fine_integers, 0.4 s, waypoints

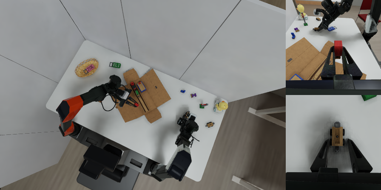R 411 -386 14, 71 -3 -71, -3 -100 0, 39. L 324 -39 204, -10 -96 -27, -99 8 7, 13. Camera 224 -130 1103, 19 8 -98, 41 -91 0
41068,-38624,1361,28886,-483,11963,3903,32414,-3919,20397,13698,-14056,9512,1311

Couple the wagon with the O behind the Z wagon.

41039,-38526,1612,28878,-473,12021,1836,32137,-3745,20647,13693,-14152,9557,82
